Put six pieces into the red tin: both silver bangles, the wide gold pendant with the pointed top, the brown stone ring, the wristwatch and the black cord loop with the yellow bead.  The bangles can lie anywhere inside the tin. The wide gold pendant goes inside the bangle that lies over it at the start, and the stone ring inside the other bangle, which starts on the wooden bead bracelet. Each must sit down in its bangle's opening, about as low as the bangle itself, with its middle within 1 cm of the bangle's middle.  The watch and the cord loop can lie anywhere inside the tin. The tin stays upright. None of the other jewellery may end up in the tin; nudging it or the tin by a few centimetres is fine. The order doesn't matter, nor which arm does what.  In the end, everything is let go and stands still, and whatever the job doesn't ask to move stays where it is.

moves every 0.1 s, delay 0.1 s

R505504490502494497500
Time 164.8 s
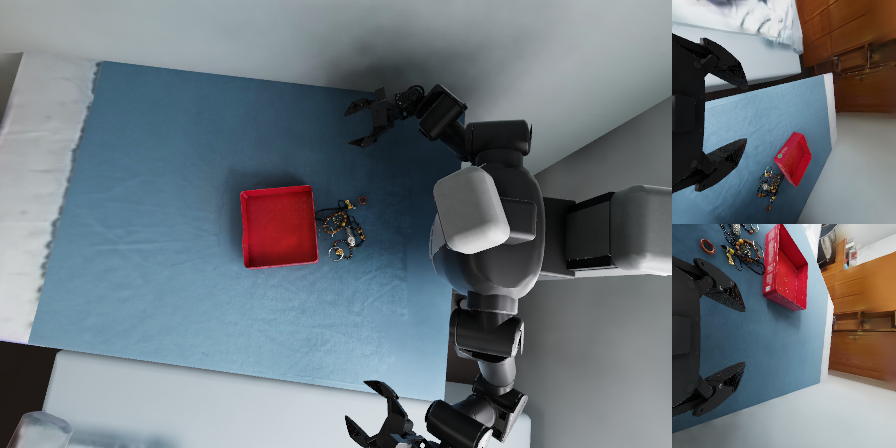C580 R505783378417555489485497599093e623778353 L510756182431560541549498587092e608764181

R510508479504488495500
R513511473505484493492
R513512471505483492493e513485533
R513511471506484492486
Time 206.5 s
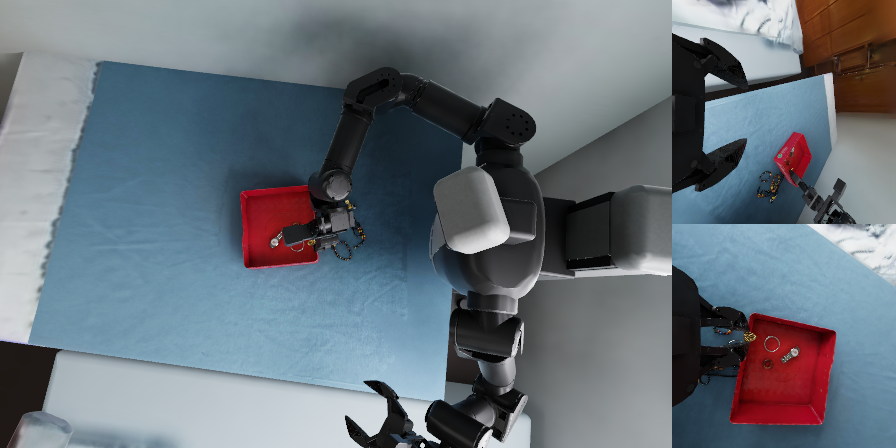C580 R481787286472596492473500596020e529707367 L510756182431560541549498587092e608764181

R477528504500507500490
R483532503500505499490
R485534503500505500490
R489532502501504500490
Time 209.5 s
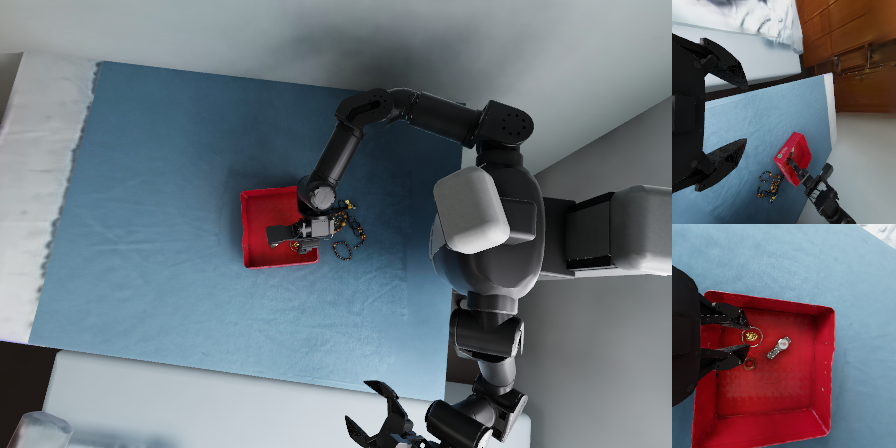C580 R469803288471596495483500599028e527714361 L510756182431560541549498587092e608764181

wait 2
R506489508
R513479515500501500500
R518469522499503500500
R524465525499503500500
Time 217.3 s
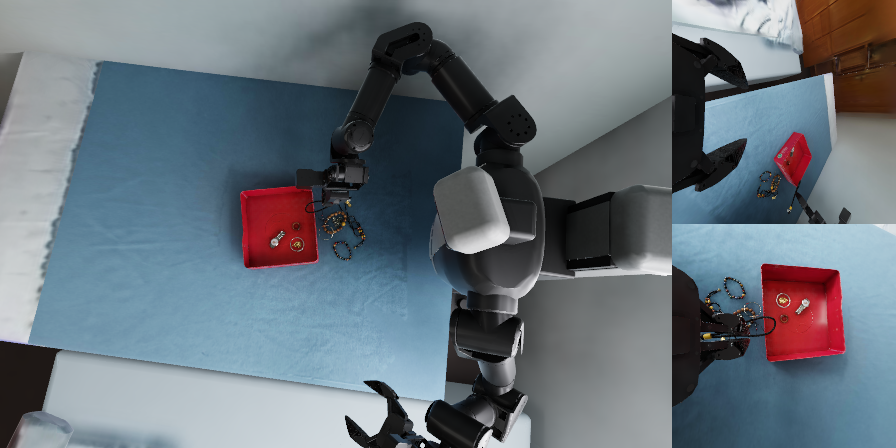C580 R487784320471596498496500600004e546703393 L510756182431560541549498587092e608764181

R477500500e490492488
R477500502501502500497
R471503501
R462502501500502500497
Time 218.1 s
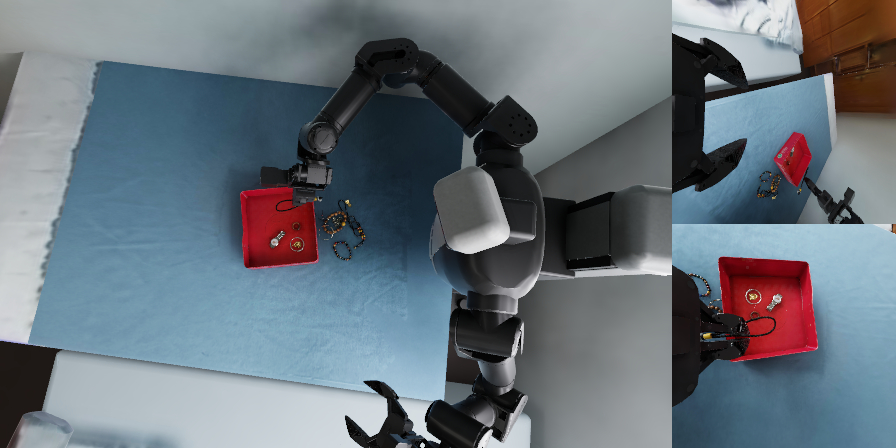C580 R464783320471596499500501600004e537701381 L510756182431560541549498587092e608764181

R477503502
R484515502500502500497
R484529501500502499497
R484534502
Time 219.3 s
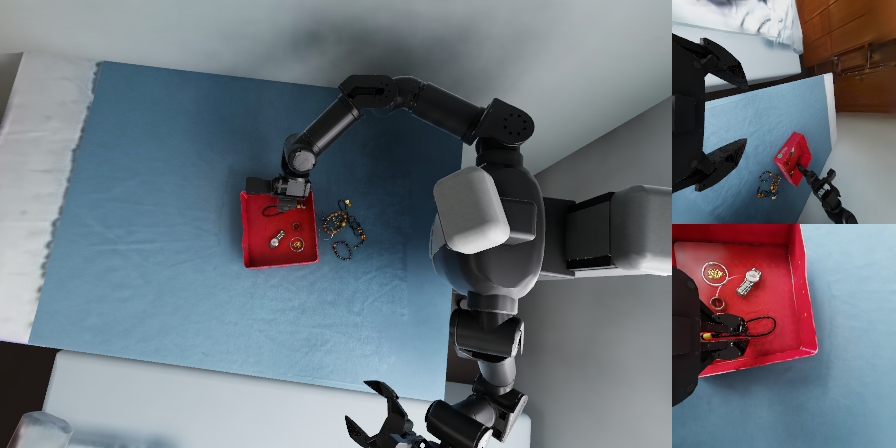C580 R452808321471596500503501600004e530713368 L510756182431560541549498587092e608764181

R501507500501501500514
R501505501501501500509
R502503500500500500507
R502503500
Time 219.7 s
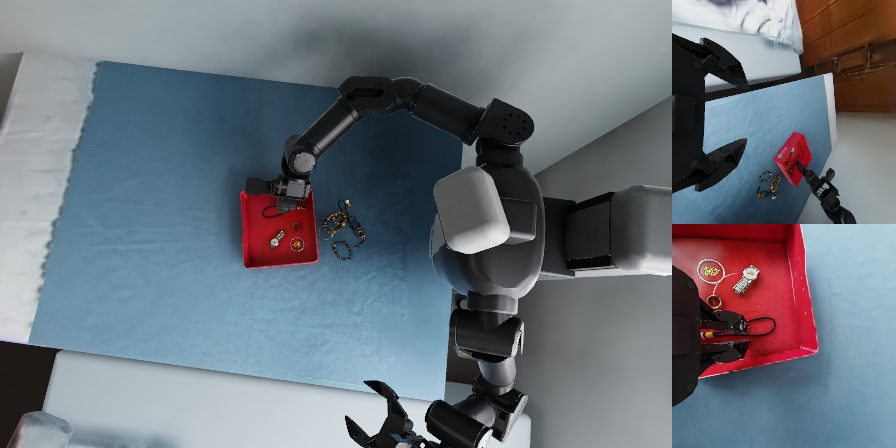C580 R452809321471596501504500600012e530713368 L510756182431560541549498587092e608764181

R501503500
R501503501
R501503501
R501496500
R501490501
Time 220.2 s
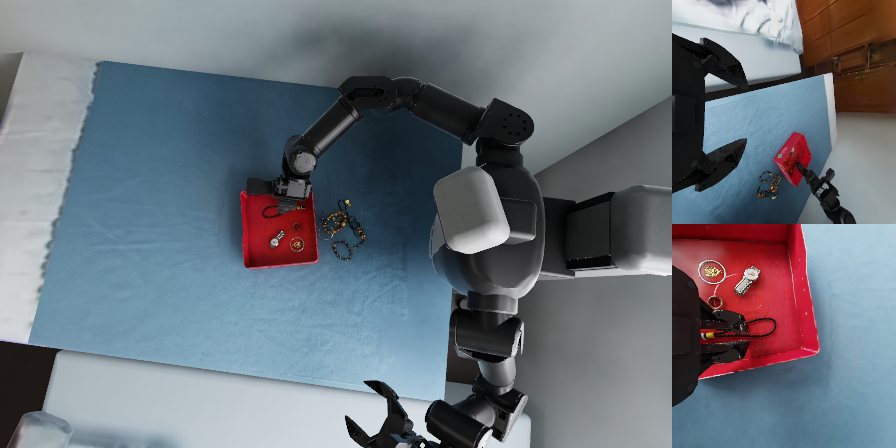C580 R453809321471596501504500600012e530713368 L510756182431560541549498587092e608764181

R499483500
R499481500
R499488499
R500496500
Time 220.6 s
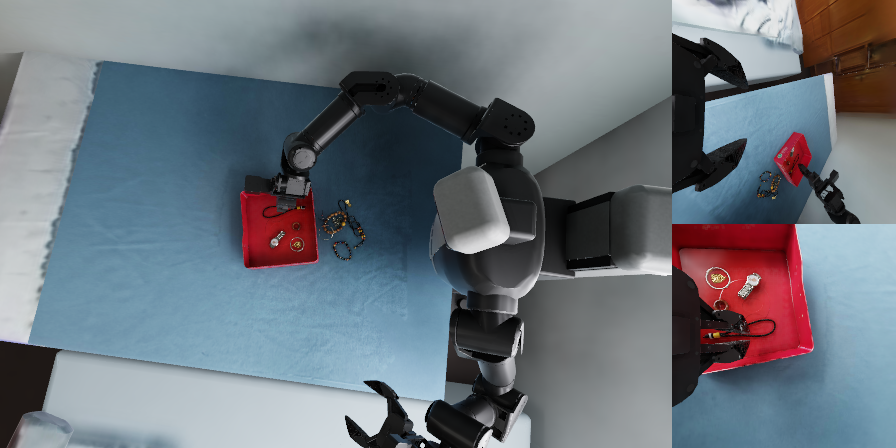C580 R452803321471596501504500600012e530711369 L510756182431560541549498587092e608764181

hold
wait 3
R511490496501502499500
R523479491502505499500
R532467483503508500517
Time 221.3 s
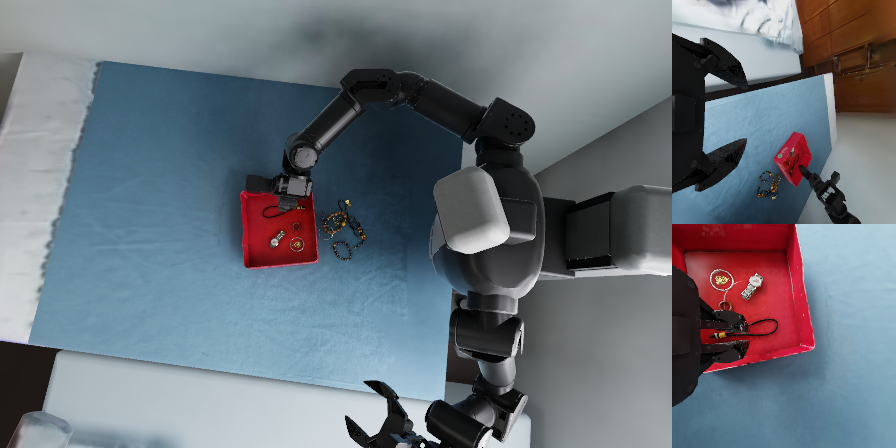C580 R457799320472596504509498600012e531709372 L510756182431560541549498587092e608764181

R538462480503509500517
R538472479502507499513
R534482483502506499505
R533489485503506499500
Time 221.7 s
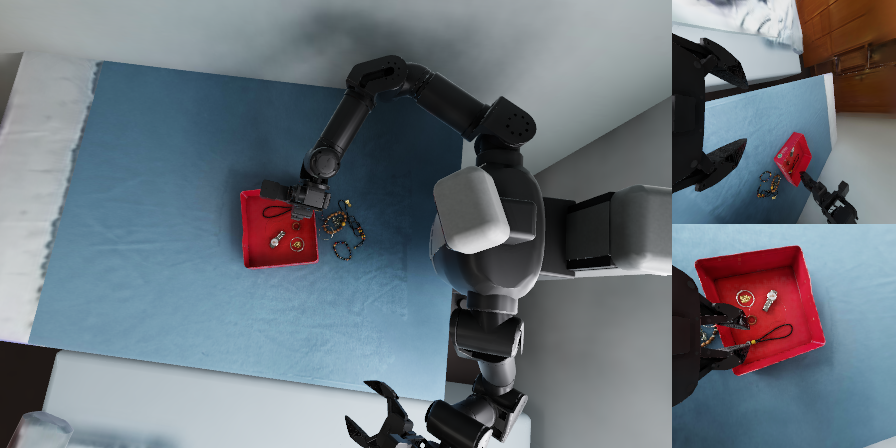C580 R471788313474596513522493597028e533705375 L510756182431560541549498587092e608764181

R521492489502504500500e499488496
R522498487501503500500e497487493
R528501489503506500500
R537505486504506499500
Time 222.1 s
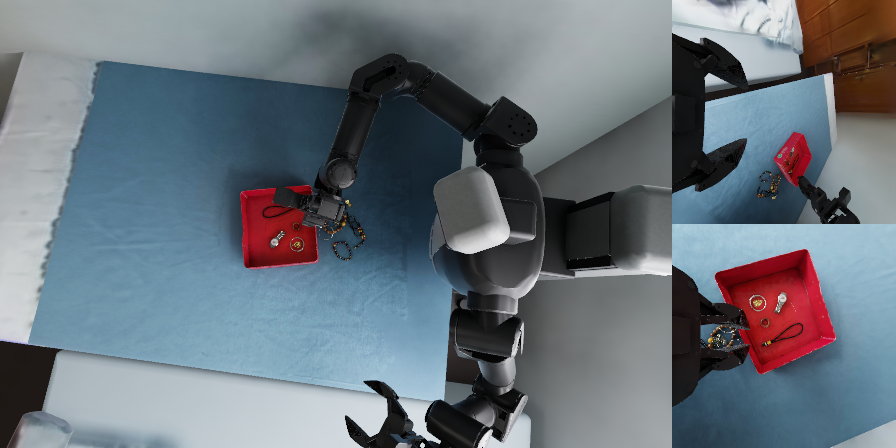C580 R481786309476595518531490595028e532703373 L510756182431560541549498587092e608764181

R525504489502503499500
R520516491502503499500e494496486
R517523493503506499500e493498482
R519524494504504499500
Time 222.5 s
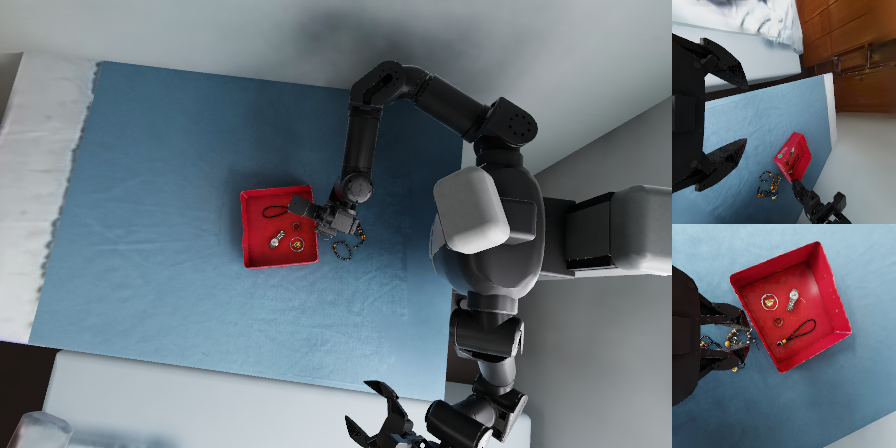C580 R489789305478595521537488592028e530703370 L510756182431560541549498587092e608764181

R514519496502504499500
R510514497
R506512498501501500500
R504512498e497499491
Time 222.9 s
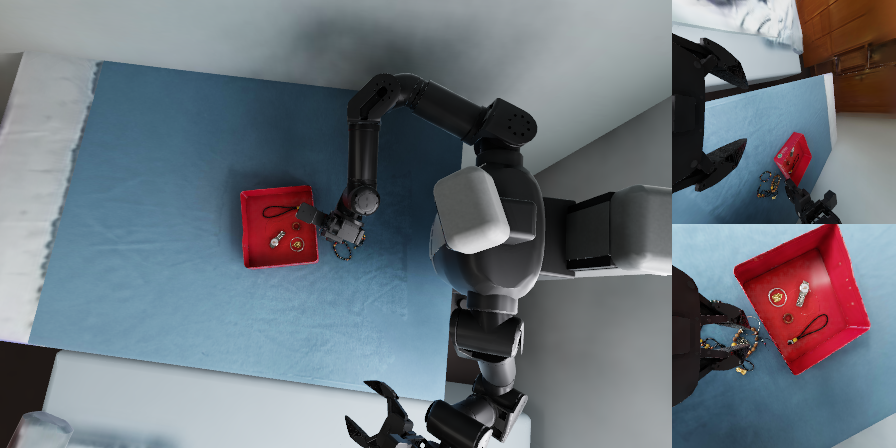C580 R494796303479595525541485590028e528705365 L510756182431560541549498587092e608764181

R506513498501501499500e497499491
R503509500
R502508499
R502508499
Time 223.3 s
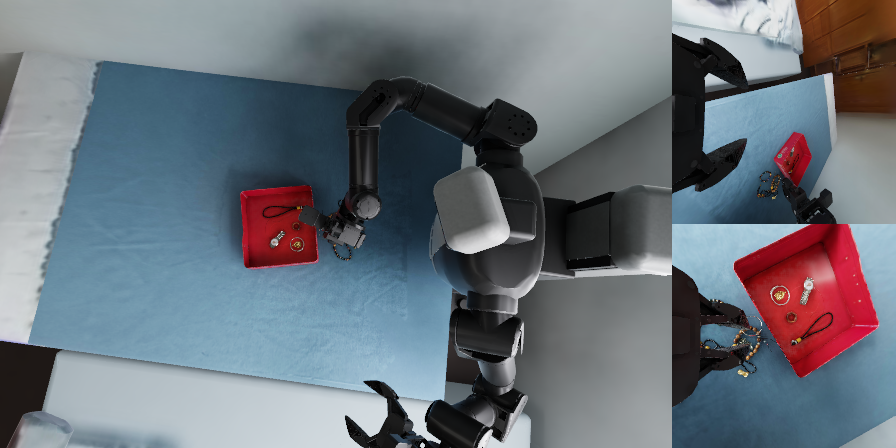C580 R495799302480595526542484589028e527705362 L510756182431560541549498587092e608764181

R502508499
R501507500501501500500
R502507499
R501505499
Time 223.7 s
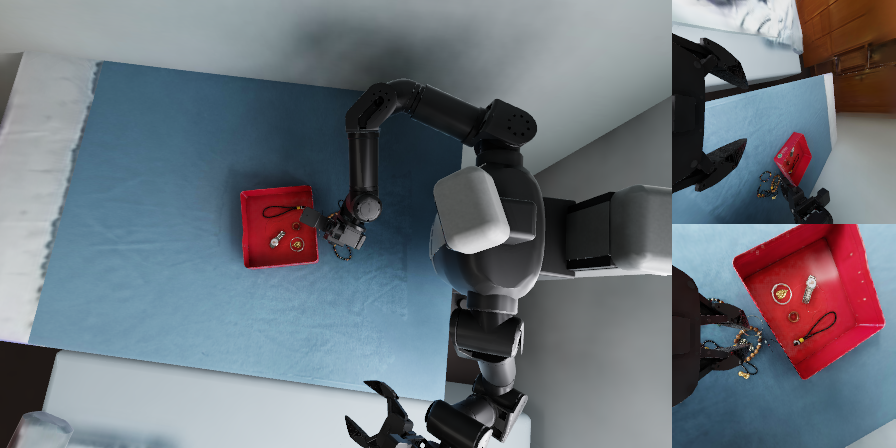C580 R496802302481594526543484589028e527706361 L510756182431560541549498587092e608764181

R501503500
R500502501
R500502500
hold
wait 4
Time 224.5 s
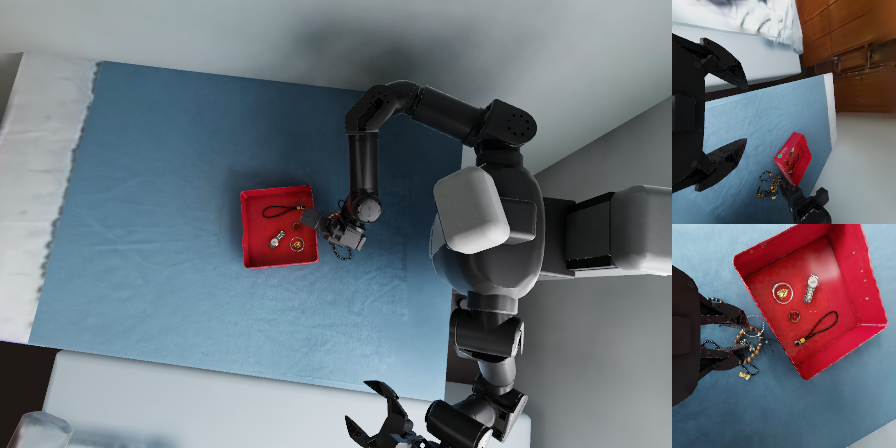C580 R496802302481594527543483589028e527707361 L510756182431560541549498587092e608764181

hold
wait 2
R498510503500500500486
R495519505500500500486
R498518506500500500488
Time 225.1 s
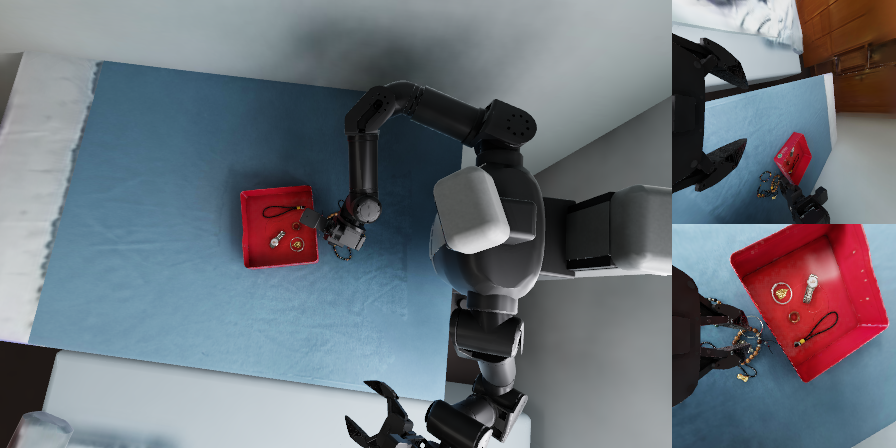C580 R495806303480594526543484589018e527708361 L510756182431560541549498587092e608764181

R499512504500500500495
R500506502500500500485
R499502501500500500486
R500500500500500500492
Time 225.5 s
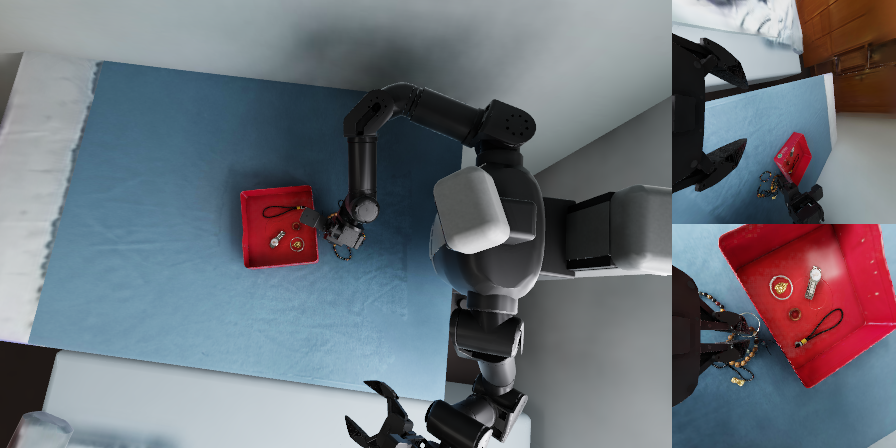C580 R495809303480594526543484589003e527710361 L510756182431560541549498587092e608764181

hold
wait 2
R502490500
R504481501
R504471500
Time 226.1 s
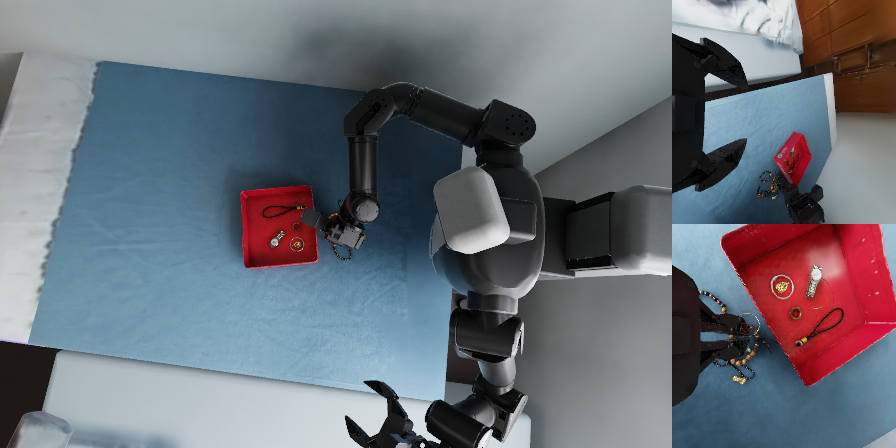C580 R496807304481594527543483589003e527709361 L510756182431560541549498587092e608764181

R505467500
R502478499
R499491499
R500498500
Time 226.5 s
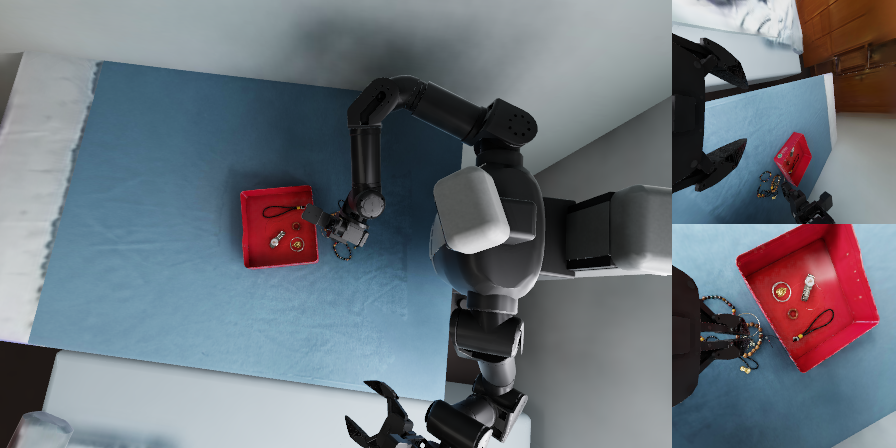C580 R497798304480594527543484589003e528704364 L510756182431560541549498587092e608764181

hold
hold
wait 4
R499485500498498500498
R499470500496495501498
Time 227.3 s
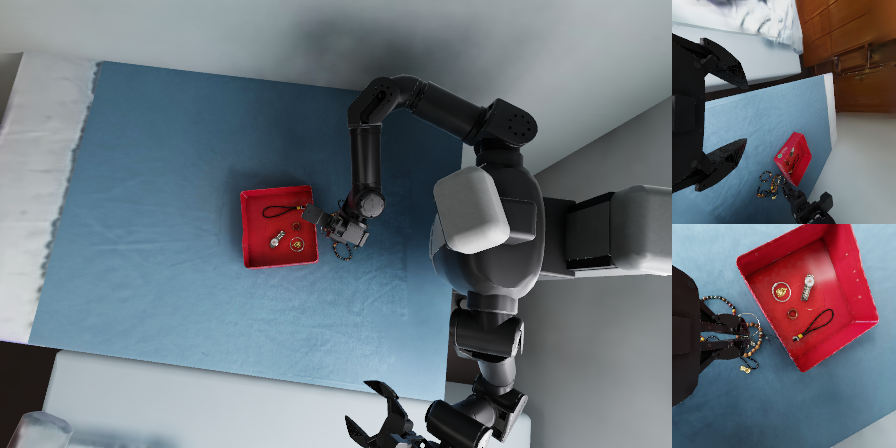C580 R498796304481595526542484590003e529703366 L510756182431560541549498587092e608764181

R481463502494492502498
R467466505493489502498
R458480508493492503498
R459494508494493503498
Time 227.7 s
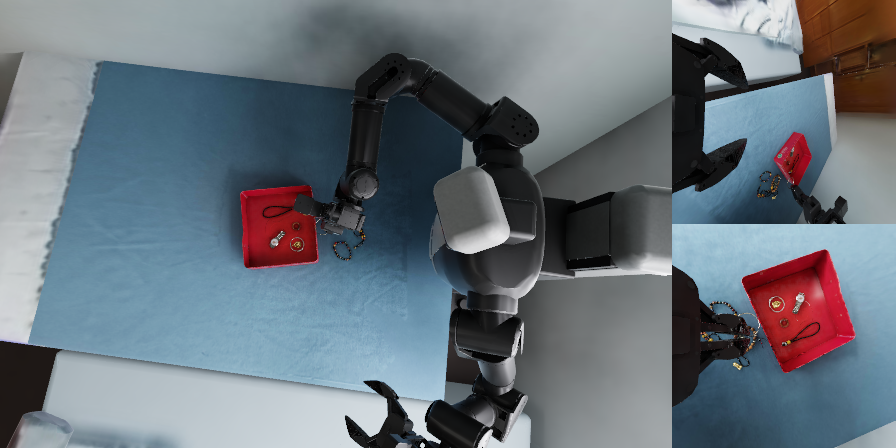C580 R489785305476596515530493595003e532698373 L510756182431560541549498587092e608764181

R462503508495493502498
R467514509495494502498
R473526509495494501498
R480532509496494500498
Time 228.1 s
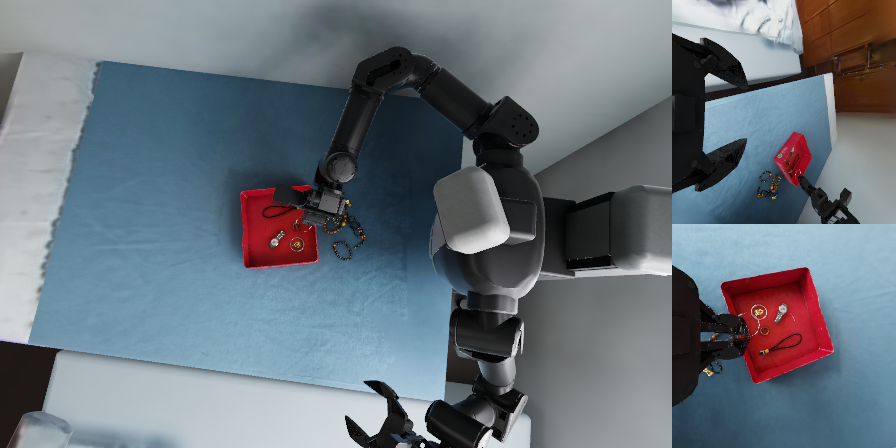C580 R475787307471596503519502598003e534698376 L510756182431560541549498587092e608764181

R483534508496495501498e499522502
R487536506497495501498e499523501
R492536504497496499498
R495532502
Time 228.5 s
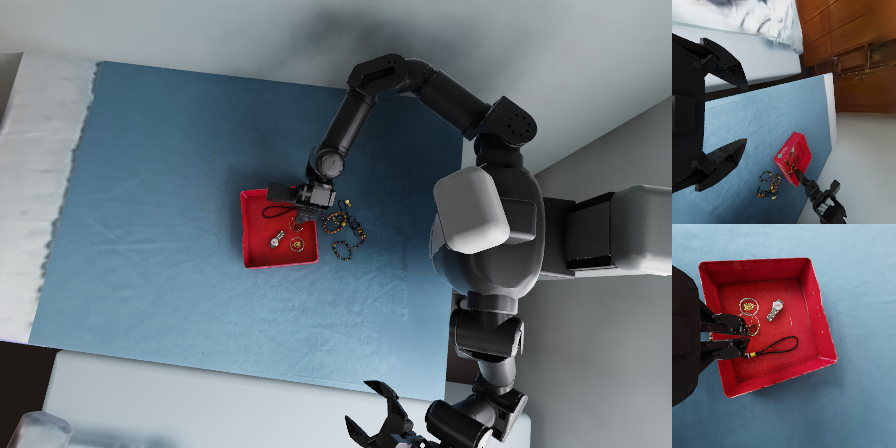C580 R468801309470595494510509599003e534706377 L510756182431560541549498587092e608764181

R498529502
R500519501
R500512501
R500509500
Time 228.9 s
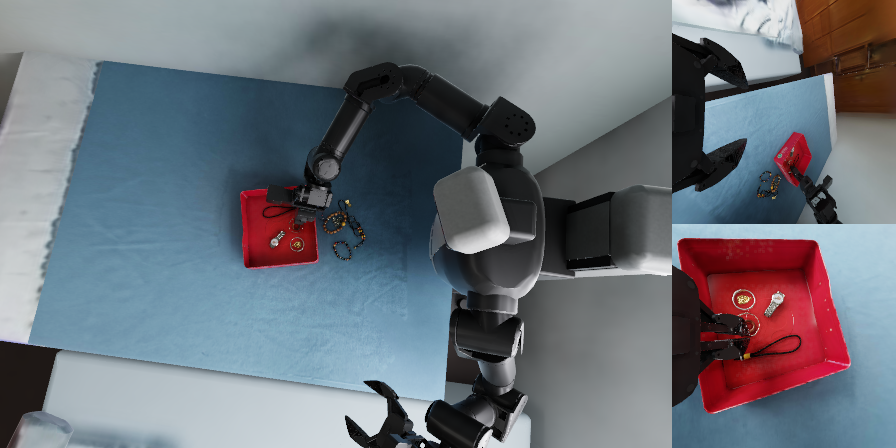C580 R466808309470595494510509599003e533710375 L510756182431560541549498587092e608764181

R502508500501500500514
R501505501501500500508
R501503500500500500505
R502503500
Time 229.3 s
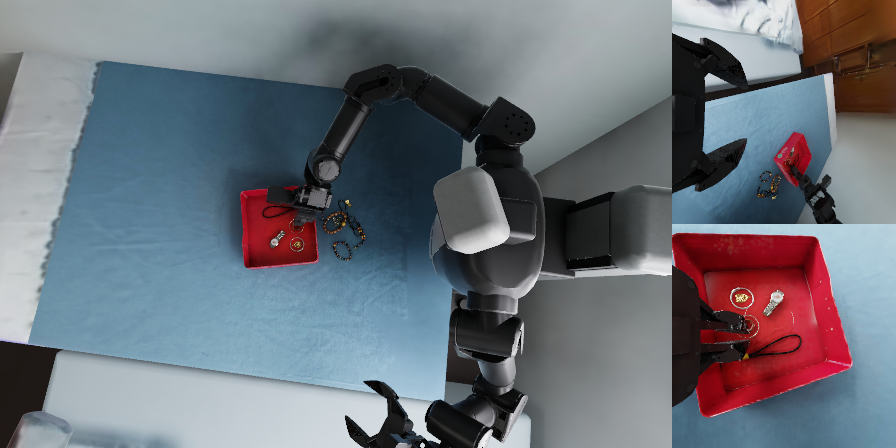C580 R467809309470595495510509599010e533710375 L510756182431560541549498587092e608764181

R502503501
R501503501
R501496501
R501490501
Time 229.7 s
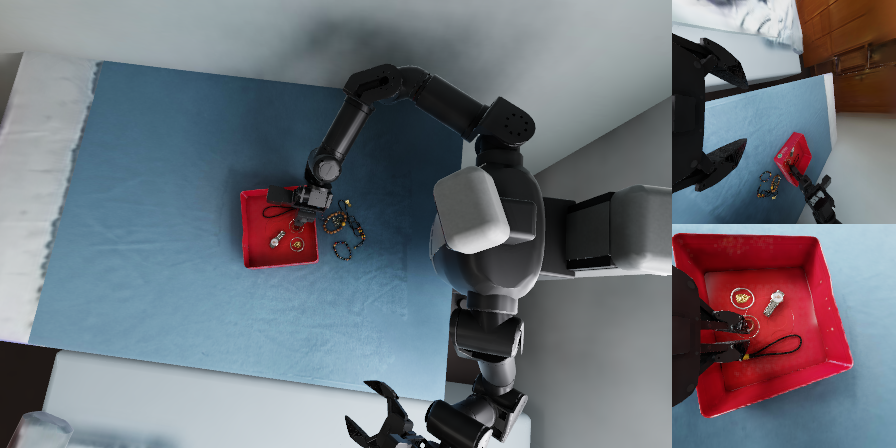C580 R467809309470595495511509599010e533710375 L510756182431560541549498587092e608764181

R500483500
R499481499
R499488499
R500496500
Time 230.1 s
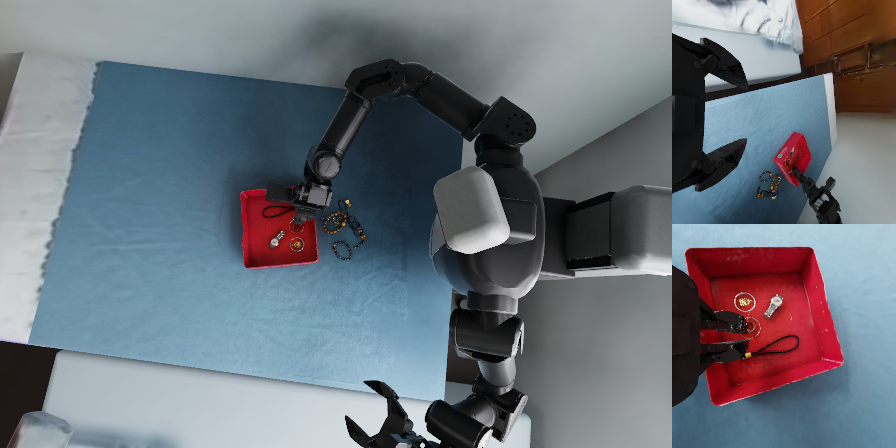C580 R467802309470595495511509599010e533708376 L510756182431560541549498587092e608764181

hold
hold
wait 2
R501488500
R502476501
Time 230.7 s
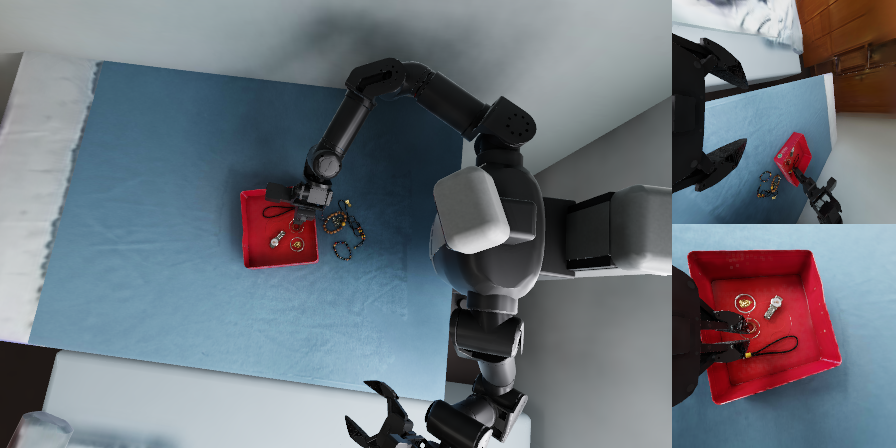C580 R468802310471596495510508599010e534706377 L510756182431560541549498587092e608764181

R503460500500499501521
R507454500500499501521
R508453499500500501516
R509457500500500501506
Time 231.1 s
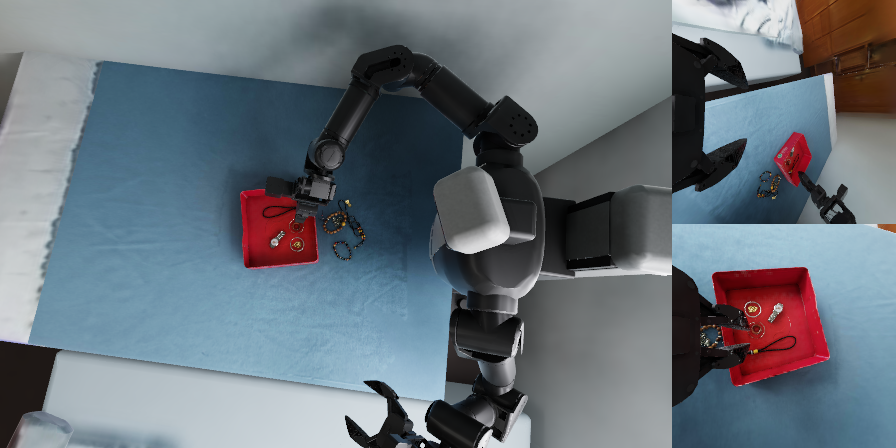C580 R471785310471596496510508599029e536700380 L510756182431560541549498587092e608764181

R505475499
R501491499
hold
hold
